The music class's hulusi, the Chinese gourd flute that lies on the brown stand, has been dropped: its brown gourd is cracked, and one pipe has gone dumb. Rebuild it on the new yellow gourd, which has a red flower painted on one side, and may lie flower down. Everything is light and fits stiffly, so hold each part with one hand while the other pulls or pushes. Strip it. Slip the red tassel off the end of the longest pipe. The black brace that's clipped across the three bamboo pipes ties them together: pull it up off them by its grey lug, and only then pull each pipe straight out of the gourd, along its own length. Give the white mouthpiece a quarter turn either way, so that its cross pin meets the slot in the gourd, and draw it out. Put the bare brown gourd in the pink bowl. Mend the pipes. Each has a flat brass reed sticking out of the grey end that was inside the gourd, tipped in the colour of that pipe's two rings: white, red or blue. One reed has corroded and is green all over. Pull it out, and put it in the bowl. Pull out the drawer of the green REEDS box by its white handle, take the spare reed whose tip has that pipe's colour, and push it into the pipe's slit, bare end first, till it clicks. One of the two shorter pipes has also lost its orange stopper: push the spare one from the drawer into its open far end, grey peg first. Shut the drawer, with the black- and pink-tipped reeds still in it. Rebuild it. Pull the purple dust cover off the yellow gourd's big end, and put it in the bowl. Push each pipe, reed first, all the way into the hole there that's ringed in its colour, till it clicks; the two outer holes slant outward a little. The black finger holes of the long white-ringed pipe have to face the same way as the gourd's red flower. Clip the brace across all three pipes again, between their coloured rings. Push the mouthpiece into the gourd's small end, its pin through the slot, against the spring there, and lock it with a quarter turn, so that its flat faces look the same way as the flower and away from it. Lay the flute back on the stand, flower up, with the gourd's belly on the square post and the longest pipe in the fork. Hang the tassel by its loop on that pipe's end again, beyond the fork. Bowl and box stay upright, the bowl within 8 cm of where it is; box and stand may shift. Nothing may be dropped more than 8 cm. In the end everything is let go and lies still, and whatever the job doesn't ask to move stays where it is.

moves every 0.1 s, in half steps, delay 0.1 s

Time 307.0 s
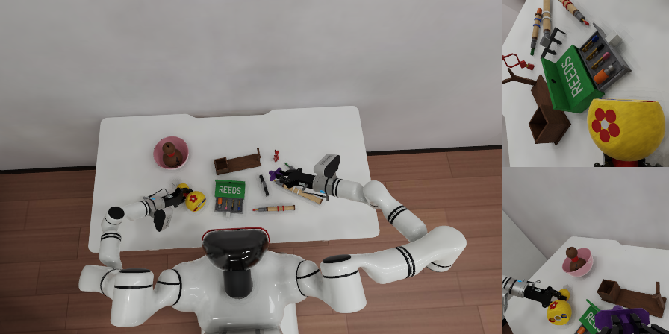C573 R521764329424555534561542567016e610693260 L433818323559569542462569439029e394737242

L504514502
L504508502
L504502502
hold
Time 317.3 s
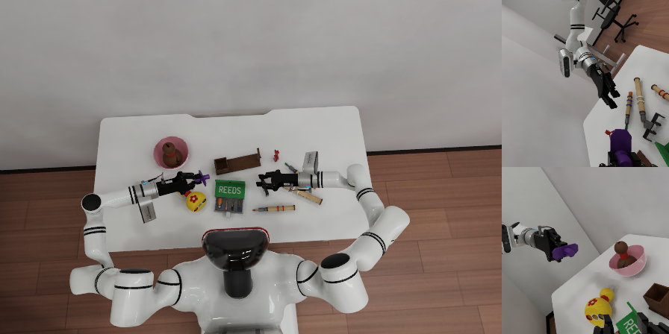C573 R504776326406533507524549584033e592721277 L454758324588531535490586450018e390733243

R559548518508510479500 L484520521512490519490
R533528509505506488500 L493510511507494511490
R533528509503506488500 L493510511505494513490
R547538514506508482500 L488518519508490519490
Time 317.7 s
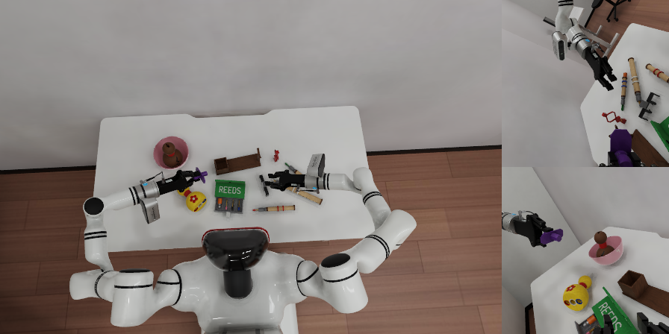C573 R513783329411543514534543584033e595719274 L451761327582538542483588455018e390733240

R559546518508510479500 L488520521510490521490
R533526509505506488500 L495512510505494511490
R533528509505506488500 L495512510505496511490
R547538514508508483500 L488520517508492519490
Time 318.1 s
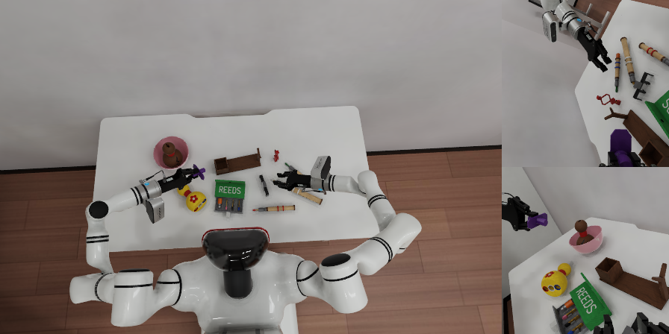C573 R522790332417551521543535583033e598718271 L449764330575544549476588458018e390734238

R559546518508510479500 L488518519510490521490
R533526509505506488500 L495510510505496513490
R533528509503506488500 L495512512505496513490e494496495
R547538514506508482500 L488518517506492519490
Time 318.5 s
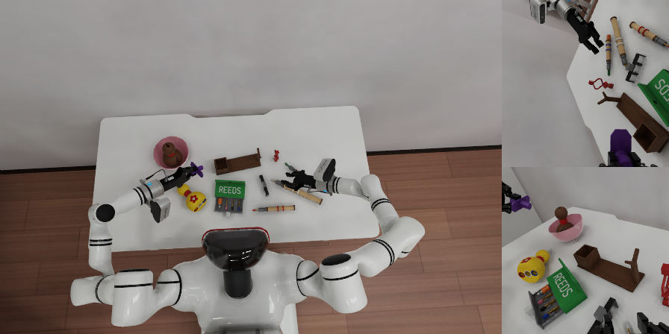C573 R531797334424559528551526582034e599717269 L447767334567550555468586461018e391734236

R559546518508510479500 L488520517508492523490
R535526509505506488500 L495510510507496515490
R533526509505506488500 L497510512505496513490
R549538515508508483500 L488518517504494518490
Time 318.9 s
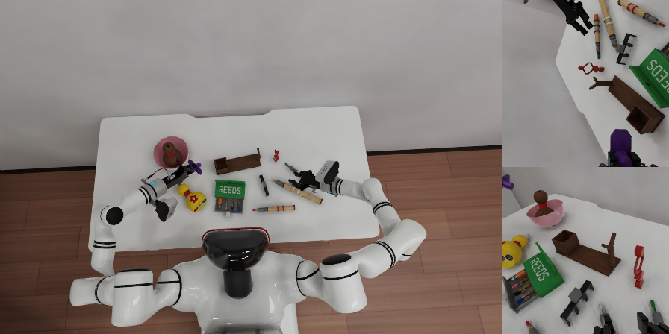C573 R540804337433566534558517580034e600718267 L445770337557555561460583462018e391734235

R557546515508510479500 L490516519508494523490
R531528509503506488500 L499508512505496513490
R531528509505506488500 L499512514504496516490
R545538514508508483500 L486522525508492527490
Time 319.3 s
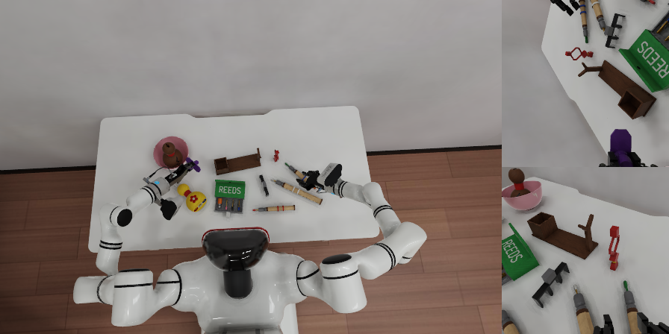C573 R549811340443571541563507577034e600718265 L442774340546560565451579462018e392735236

R539532510503506486500e498502500 L497514516506496521490
R514512503 L496516518504496520490
L485524527505492531490
L487526529505492535490
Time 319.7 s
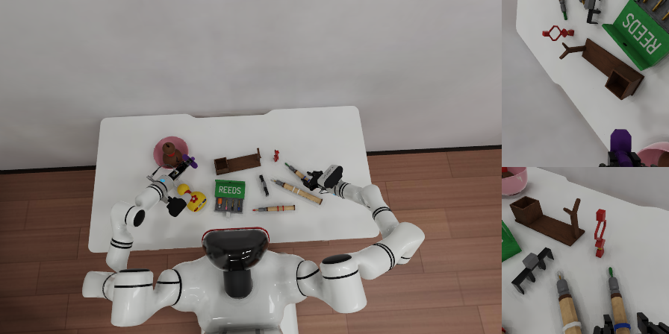C573 R554816341449574544566501575034e600719265 L438778345531564570440570462018e397739239

L491526527505492535490
L489526529503492534490
L489530527501492534490e530510541
L487530529501490534490e524504546
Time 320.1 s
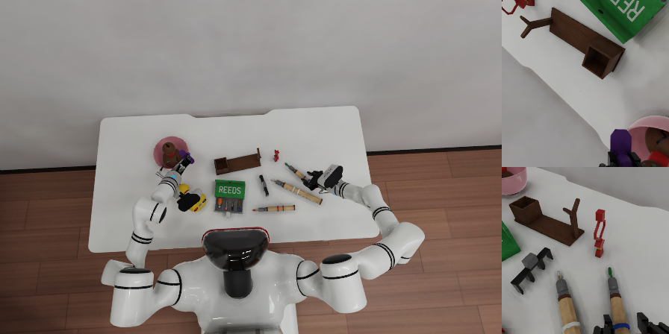C573 R554816341449574544566500575034e600719265 L434783352508567574427554459018e407744246

L487532527499492536490
L485530529497492536490
L485528527497492534490
L495518516498496522490e502486544
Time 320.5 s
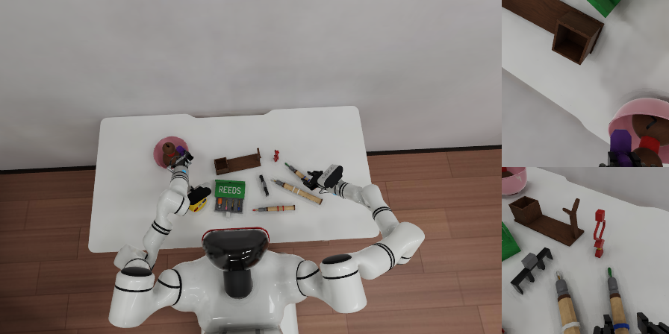C573 R554816341449574544566500575034e600719265 L430789358485567573419534452018e413744255

L497518512496496518490e492480547
L484514519496498524490
L488514517498496522490
L493512511499496516490
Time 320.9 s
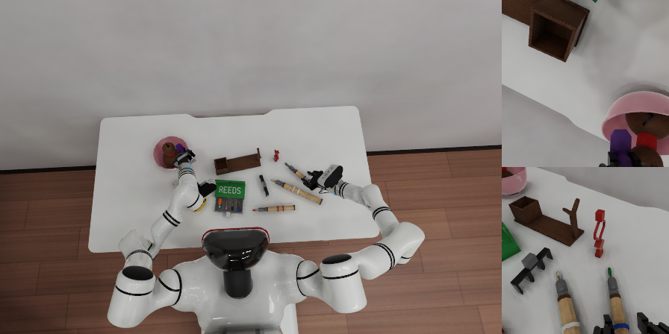C573 R554816341449574544566500575034e600719265 L428792361473565571417521448018e416742264

L495512510497498512490e501482536
L493508509499498512490e496478540
L489504513499498516490
L489506511499498514490
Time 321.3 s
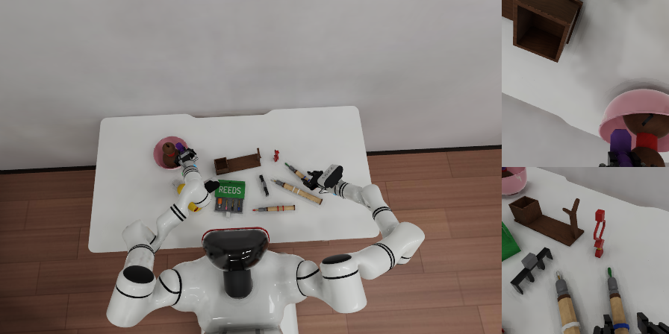C573 R554816341449574544566500575034e600719265 L427795363465563569417513446018e418740270

L493506509499498512490
L498504504499500506490e502488520
Le495490514
L494496503
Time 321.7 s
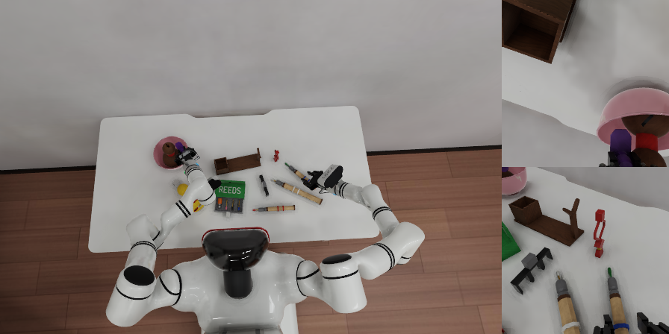C573 R554816341449574544566500575034e600719265 L426796364461562568417509445018e420738273

L498496504
L498498502
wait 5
R491512507 L495512508
R485524515 L493526515500498498490
R476528516 L488532519
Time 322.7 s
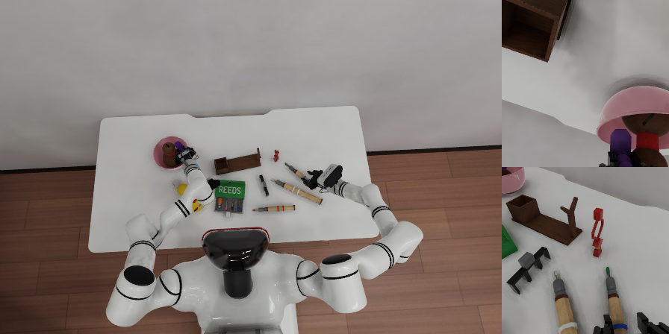C573 R554817343450574544566500575034e598720266 L425797365461562568417508445018e419737274

R476528516 L490532519500498498490e504486520
R483516510 L493520509e498486520
R485514509 L493514509
R487516511 L493518511500500498490
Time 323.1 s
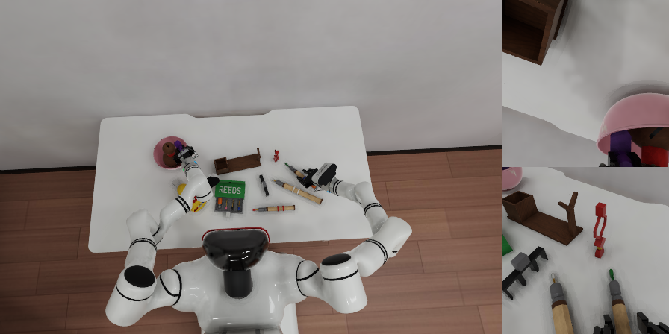C573 R551822345450574544566500575034e594725270 L423803369461562568418510444018e420736276

R483516508 L493522509
R487508505 L497514506
R492502501 L500510504e505490514
R496500500 L499510506500498498490e502488516
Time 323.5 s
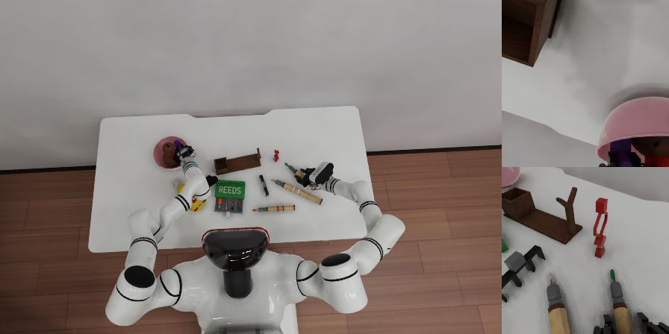C573 R549825347450574544566500575034e591727271 L422806370462562568418510444018e421735277

L493510509
R496500500 L493512507
L497514506
L500510504
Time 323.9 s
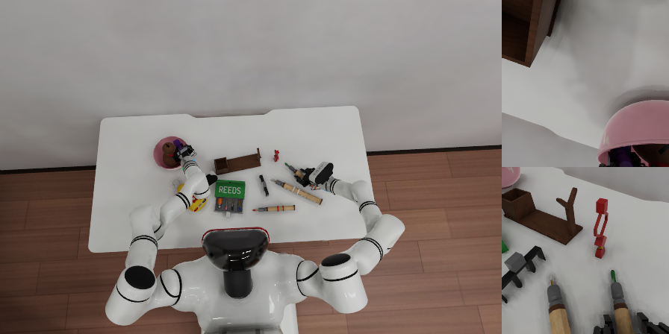C573 R549825347449574544566500575034e591727271 L421808372461562568418511444018e422734279

hold
Le497494506
R500500500502500500467 L502500498500498498514e497494506
R500500500502500500467 L498498502500498500507
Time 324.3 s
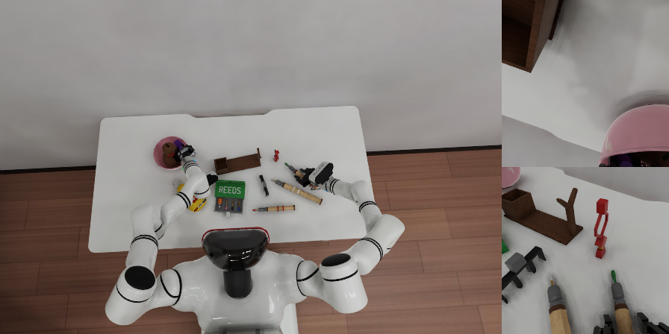C573 R549825347449574544566500575027e591727271 L421809372462563568418511444019e422733280

R500500498500500500480
R500500500500500500485
R500500500500500500485 L504502498
R502500500500500500485
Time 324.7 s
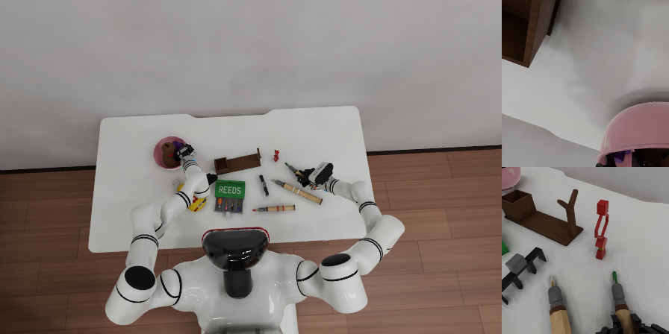C573 R548825347449574545566500575016e591727271 L421809372461563568419511443025e423733281

hold
hold
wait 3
R500478500 L505482490
R500456500 L510466481
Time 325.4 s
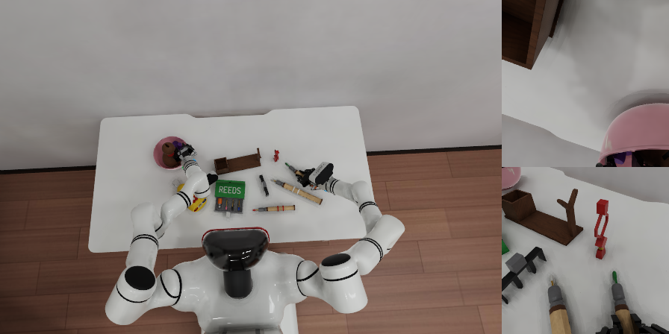C573 R548824347449574545566500575016e591726271 L422808372461563568419511443025e422733280

R477454488504498500490 L510464479
R452460475506496503490 L508466479
R452474471504494504490 L505476484
R454480480506496503490 L513476487497498494500e485484513
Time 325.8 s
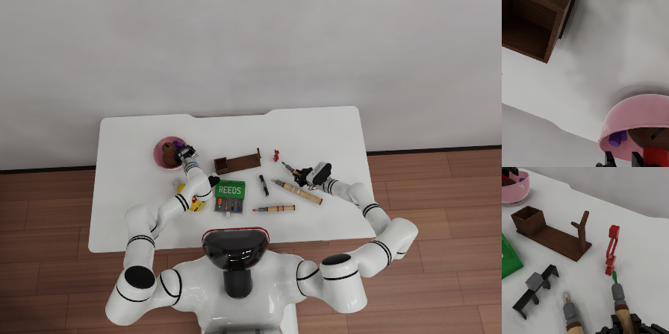C573 R543815344447572546565500576016e597721268 L424801368461563568419511443025e418732280

R444484479508496503490 L521470486493496489500e486478519
R428480473510494505490 L527458490493496489500
R456488482506498505490 L517474494497496492500
R455484488504496502490 L518478498495496487500
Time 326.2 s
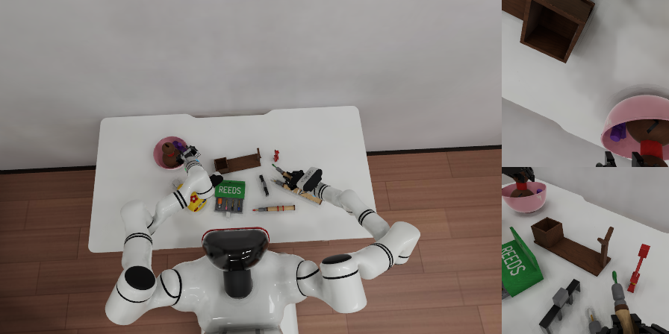C573 R532812341445568548564497577016e599721265 L429796365464568564421514441025e417729283

R444476495506496501490 L527480492490494483500
R428466493508494503490 L534470499490492481500
R454478494506496501490 L520480500493494487500
R456480496506496501490 L518478500493494487494
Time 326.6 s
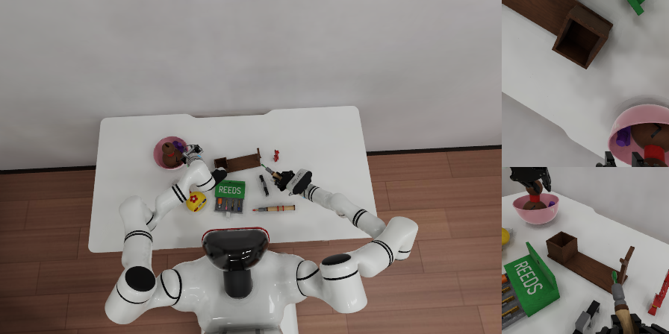C573 R521807340443565550562494578016e598719269 L435792363470576557425518436025e418727285

R446474499508496499490 L527478492490492483494
R430466497508494501490 L534470497490492481500
R454478496 L520482500493494489500e502478518
R456480500504498500490 L518482500493494487500
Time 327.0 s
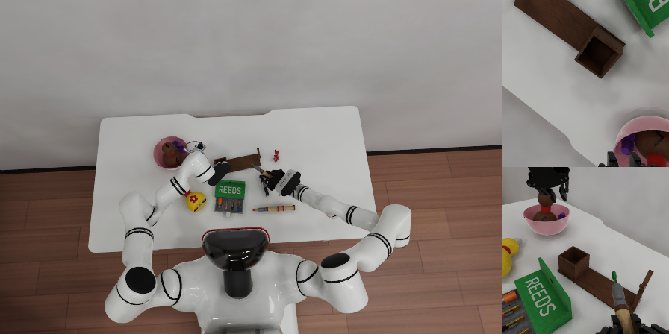C573 R510802340442563552560490580016e596716277 L441788362477583550431522431019e419723289

R445476503506498499490 L525478494490494483500
R430468501508494501490e470500537 L530472497488492481500
R452480498504496500490e483508514 L516482500493494489500
R453478506504498502490 L516482500493492489500
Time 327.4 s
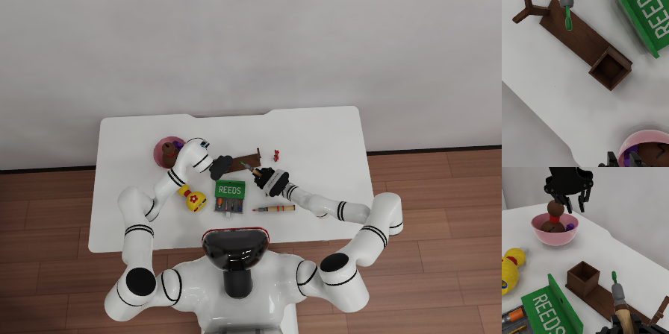C573 R501798340441561553558486580016e591714284 L446785361484589543435524427019e420719292

R443474513506498501490 L525478492488492483500
R429470509508494501490 L532470497488492481500
R453482504504496500490 L516482500493494487500
R457486512504498498490 L516486500495494489500
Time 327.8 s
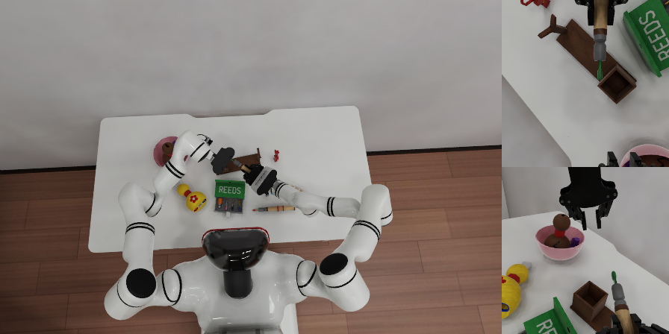C573 R489792343440558555556482581016e584715291 L452780359493593536442525422019e422715294

R450486521506496497490e462508523 L518486496491494487500
R442482523506494499490e462512519 L520482498493494487500
R456486520502500500490 L512486499495494491500
R464488517504498498490 L504492498496498496500
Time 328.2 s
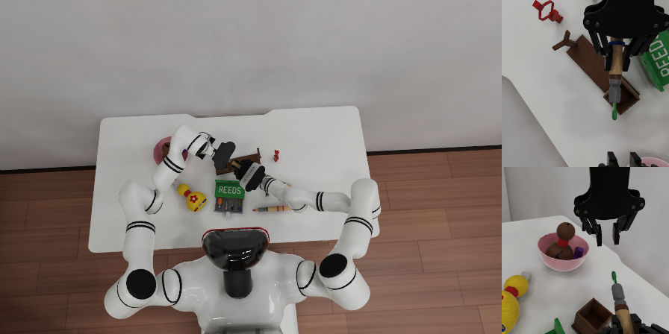C573 R480789347440557555554478581016e577715295 L456778359499595531447526419019e424713296

R472492515 L498496502
R479496512 L496498502
R481496508502498498490e488512499
R484498504e492514495
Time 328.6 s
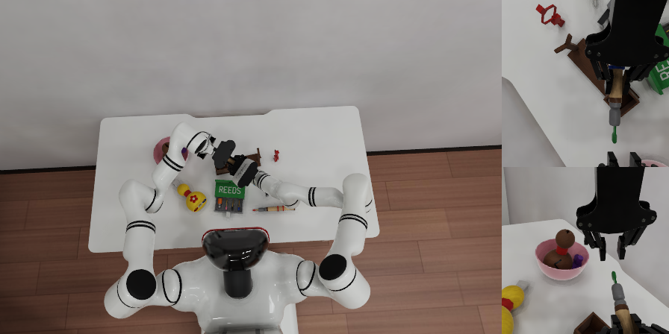C573 R475788350440557556552475581016e572715298 L457777358500595530448526419019e424712296

R487498505
R487498507
R485496507502498500490
R486496505
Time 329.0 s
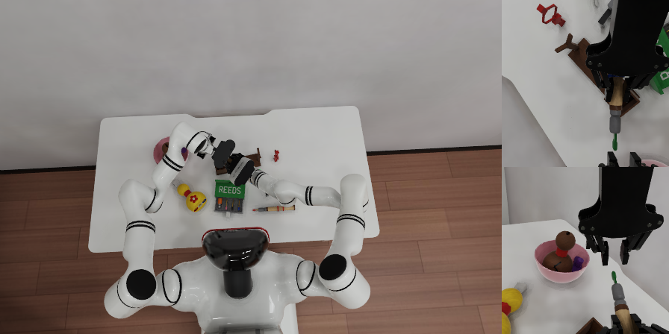C573 R472787352440557556552475581016e570716298 L457777359500595530448526419019e424712296

R490496501
R494498499
hold
hold
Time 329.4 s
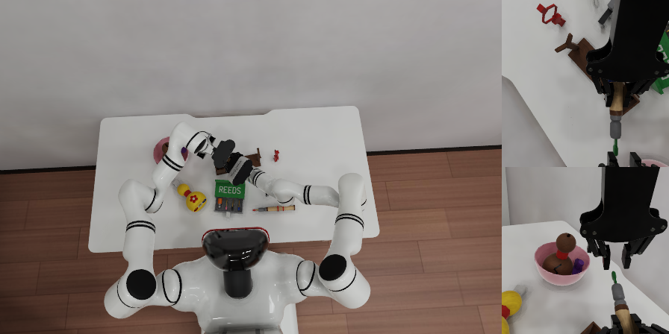C573 R471787353440556556552474581016e569716299 L457777359500595530448526419019e424712296

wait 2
L501518506
L503534512498500498500
L503544510
L503542510
L502528504
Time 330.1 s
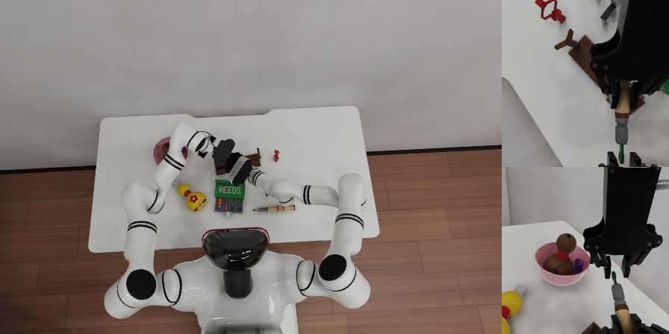C573 R471787352440556556552474582016e569716299 L457783361501596529448526418019e425713296

L502512500
L502504500
hold
hold
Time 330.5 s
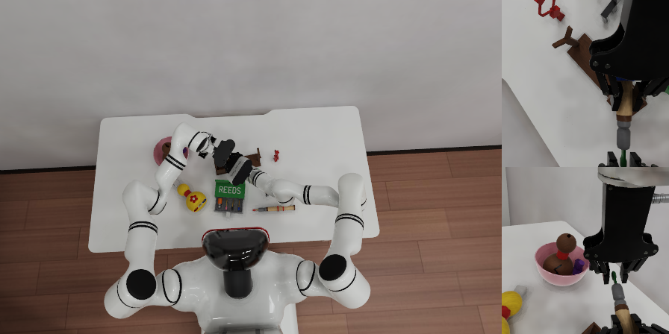C573 R471787352440556556552474582016e569716299 L457785361501596529448526418019e426714296

L502502500502500500480
L502502500500500500480
L502502498500500500492
L502500500500500500495
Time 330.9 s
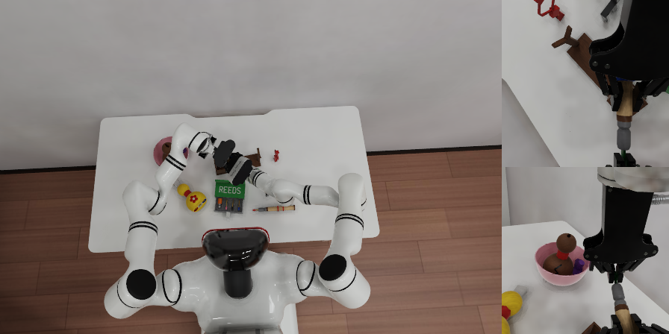C573 R471787352440557556552474582016e569716299 L457785362501596529448526418005e426714296

L502500500500500500495
L502500500500500498495
L491498505
L483496508
L483496510
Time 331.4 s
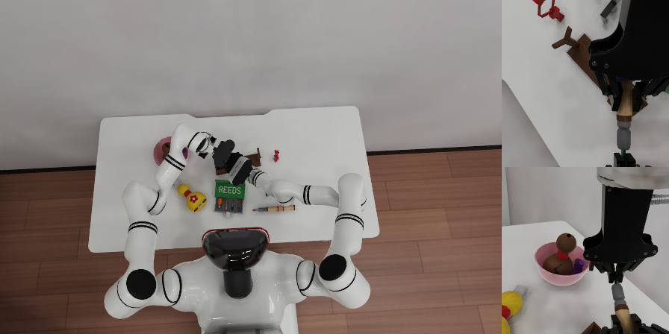C573 R471787352440556556552474582016e569716299 L457785362502596529448526419005e425714295

L479498512
L479496512
L479496512
L481496512
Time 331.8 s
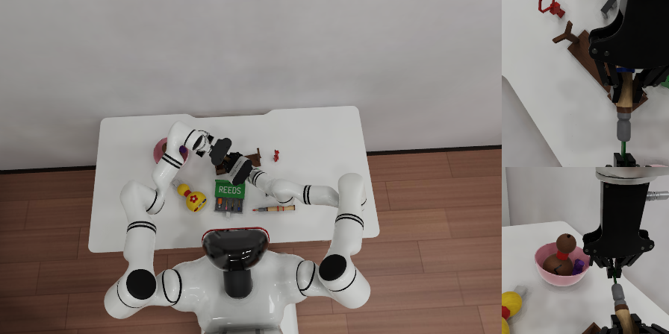C573 R471787352440556556552474582016e569716299 L454785363502596529448526419005e424713296

L481496512
L481496510
L489496507
L496496504
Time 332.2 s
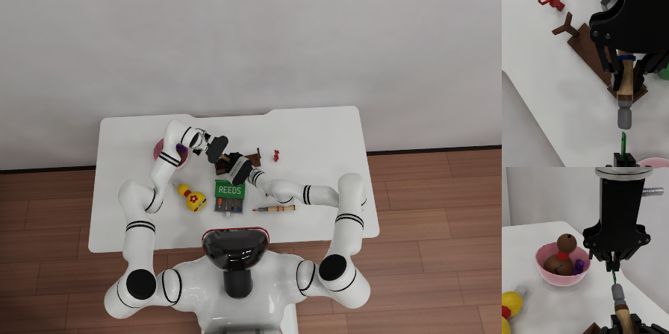C573 R471787352439556556552474582016e569716299 L451785365502596529448526419005e423712296

L498498502
L498498502
L498496504
L498498502
L498498502
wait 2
L471504487505498511495
L444508475510496519495
L433520470510498523495
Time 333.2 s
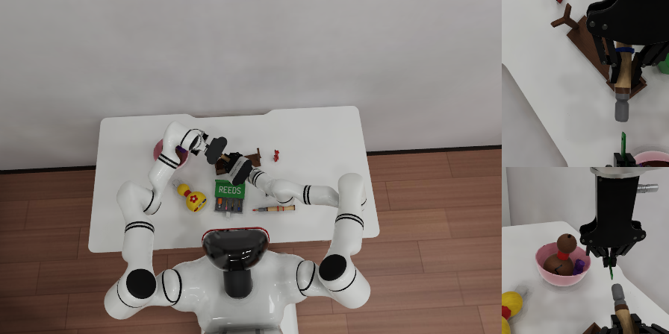C573 R471787352439556556552474582016e569716299 L447785364497595532449526418005e421714295

L434524476508498523495
L442522476508496519495
L444524479508496519495
L440530478508496521495
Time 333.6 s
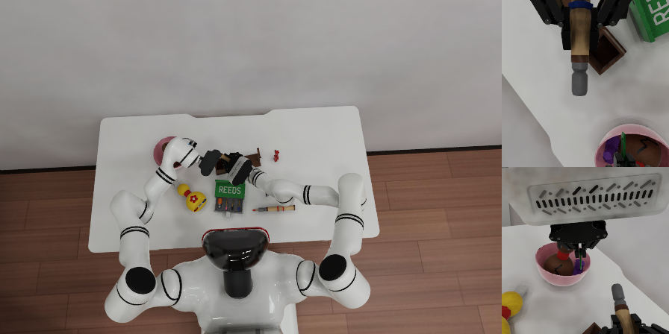C573 R471787352439556556552474582016e569716299 L433788359481590539448524418005e415721289

L444530479506496519495
L447530483504498518495
L449528487506498519495
L457528488507498515495
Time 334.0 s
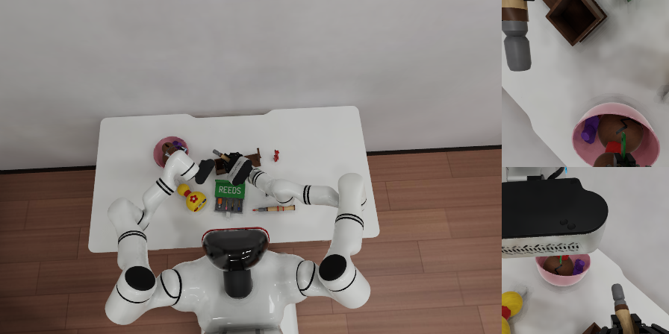C573 R471787352439556556552474582016e569716299 L421794356467584543447521418005e411725284

L469524489503498510495
L476518494501498508495
L480516496501498508495
L482516496501500508495
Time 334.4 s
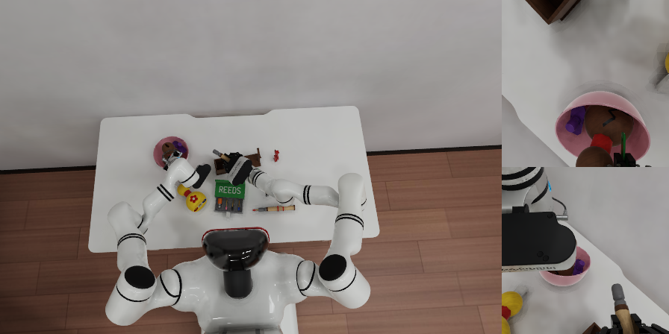C573 R471787352439556556552474582016e569716299 L413797355460580545448520417005e410728281

L488514497501500506495
L488512497
L490512497502500504495
L488510497
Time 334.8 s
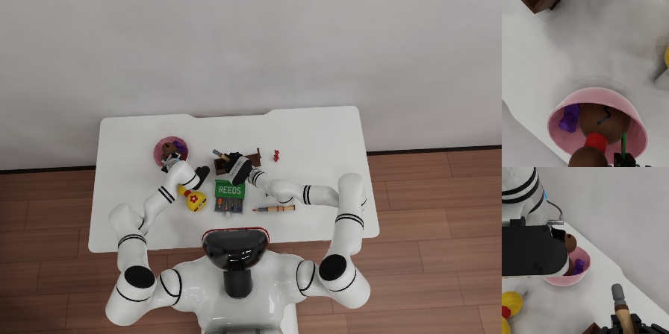C573 R471787352439556556552474582016e569716299 L410799355457578546447519417005e410729280

L490512495500500504495
L492508497
L498506498
L502504498
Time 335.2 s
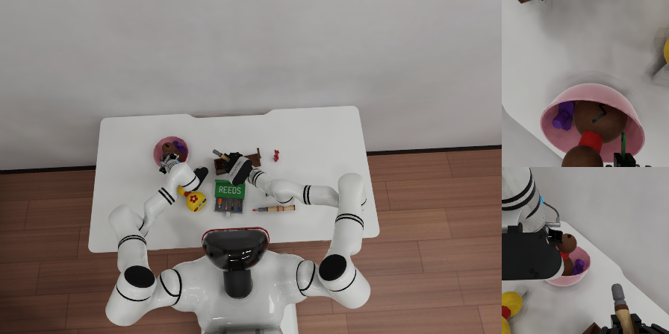C573 R471787352439556556552474582016e569716299 L408801355455576546447518417005e410730279

hold
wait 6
L500512500
L500522500
L500524498
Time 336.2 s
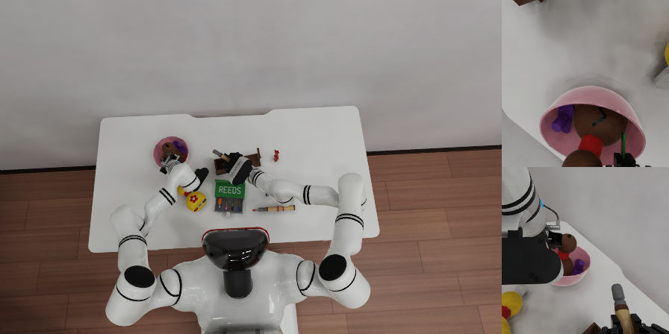C573 R471787352439556556552474582016e569716299 L408803355455576546447518417005e411730279

L500512498
L500510498
L500512500
L500514498
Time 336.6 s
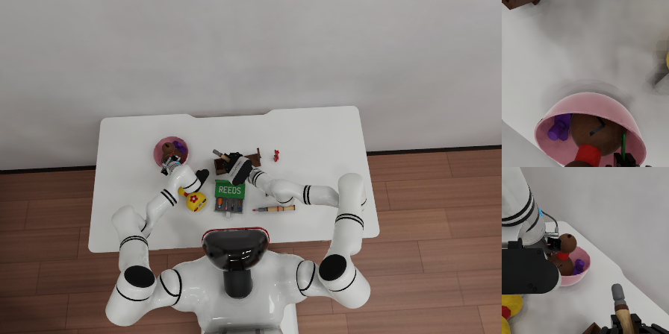C573 R471787352439556556552474582016e569716299 L409806354455576546447518417005e412731279

L500514500
L500516500
L500510500
hold
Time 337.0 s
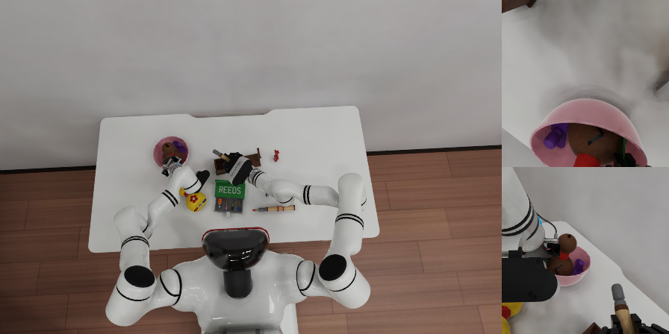C573 R471787352439556556552474582016e569716299 L409809354455577546447518417005e413732278

hold
L500500500500500500514
L500500500500500500508
L500500500500500500505
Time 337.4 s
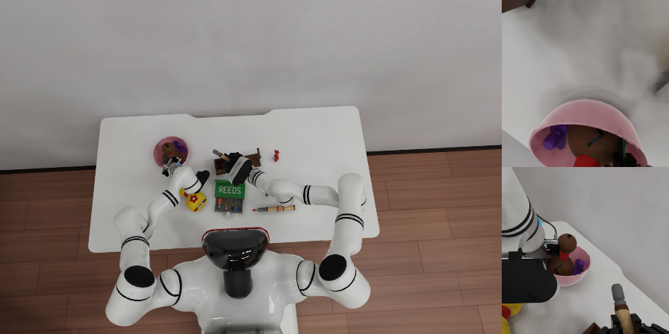C573 R471787352439556556552474582016e569716299 L408809354455577546447518417010e413732278

hold
hold
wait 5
R500492522 L505486494
R498486546 L509472491
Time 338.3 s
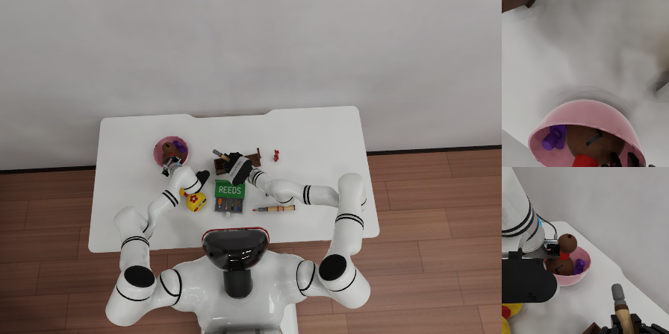C573 R471787353439557556552475582016e569715299 L409808354455577546447518417013e413732278

R496478566 L509466493
R495476570 L505468492
R497480554 L505476494
R497482554 L505478494
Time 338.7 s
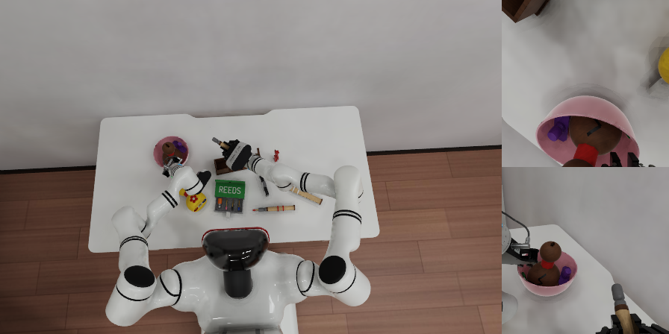C573 R470783365440556556552475581016e564709304 L411803352455577546447518417013e412731278

R494482560 L505474494
R497482554 L502476496
R496484548 L500486500518472484500
R492484547 L500494502535444467500
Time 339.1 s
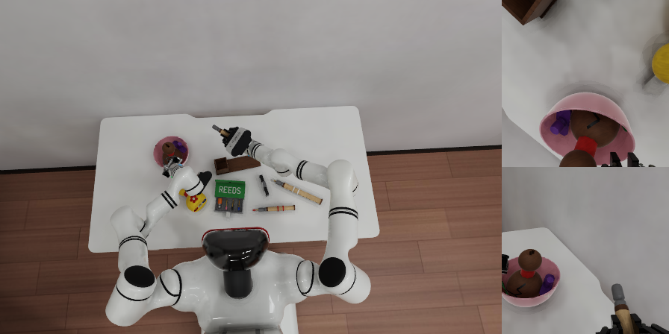C573 R470780376440556556552474581016e559704307 L412799351455577546451522415013e411731278

R497488532 L500500498538436463500
R497496508 L500502498536436461500
R496502496 L498500498536436461500e511514487
R496500498 L498500498538438463500e509510489
